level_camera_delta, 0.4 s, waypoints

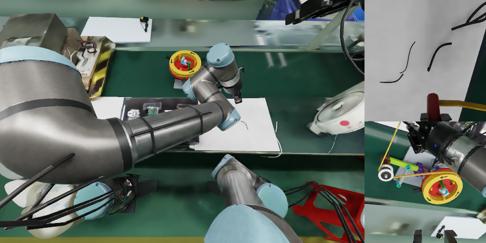R 285 221 372, -40 75 53, -90 -20 -40, 26. L 275 572 359, 53 85 4, -9 0 100, 15. Camera 753, 0 93 38, 100 0 0

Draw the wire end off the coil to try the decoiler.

R500500500500500500499 L501501509500500500485
